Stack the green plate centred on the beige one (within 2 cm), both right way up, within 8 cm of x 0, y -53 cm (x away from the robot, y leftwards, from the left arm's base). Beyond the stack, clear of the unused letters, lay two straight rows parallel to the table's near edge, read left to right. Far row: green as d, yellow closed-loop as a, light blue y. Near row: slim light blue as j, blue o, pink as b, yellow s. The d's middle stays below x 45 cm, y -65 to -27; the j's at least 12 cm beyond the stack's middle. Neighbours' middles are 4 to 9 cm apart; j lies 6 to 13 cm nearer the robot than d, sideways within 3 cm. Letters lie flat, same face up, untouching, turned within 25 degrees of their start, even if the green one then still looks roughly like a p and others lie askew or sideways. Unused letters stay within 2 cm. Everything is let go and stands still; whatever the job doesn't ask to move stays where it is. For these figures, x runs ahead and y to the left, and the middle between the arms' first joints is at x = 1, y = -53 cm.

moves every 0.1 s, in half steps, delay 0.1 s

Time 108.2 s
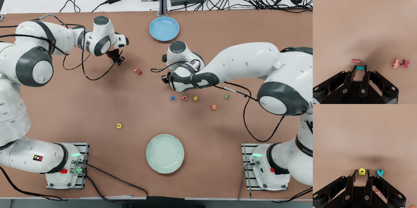C571 R513756366500600500600500509038e586618304 L426757405500600500585500447032e386618321

R503486497 L499498498500500500468
R512456495500504500500 L499490498500500500468
R520426493500506500500 L499480498
R567418480500520500539 L505448493
R612424466499530498539 L511418485
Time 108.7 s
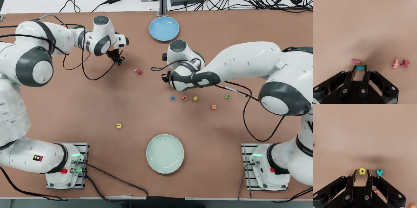C571 R516749367500600501600500504044e591614301 L427755406500600501585500447032e387616320

R667446446499544498538 L542414454
R703466434497554500526 L572422421
R716478428500560503512 L605448383
R720482423498564504500 L626472358495496504490
R716482421500566506500 L634486346495496504490
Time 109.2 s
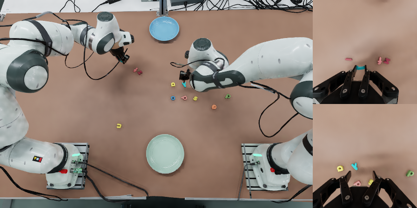C571 R551746359503600500596497471076e605601293 L445745393501600500584499446032e391611313

R710478423501566507500 L635492347
R701478425501564507500 L631492354
R694480429501562507500 L629490361
R656500440504552507500 L628488366
R622518452504542507500 L628488369
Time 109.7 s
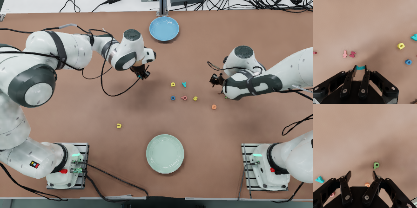C571 R588747349502600499579497438076e618593285 L474745366501600498584498446032e401609305

R570538468504528505500 L626490373
R533550480503516503500 L624492380
R508548494503510503500 L602510407505498503490
R498546501501508504500 L580528433505498503490
R497536503500506503500 L545548470504498505490
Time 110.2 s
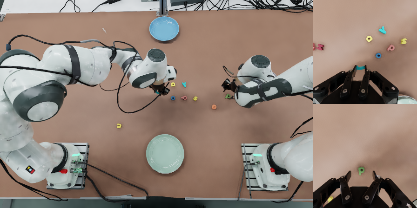C571 R595754345501600500573499432076e621593285 L494745344501600498584498446032e409610300

R497524505 L522562495
R499512511 L509558514
R499502514 L504550520
R497500515 L504534517506498500490
R499498514 L506518513506498500490
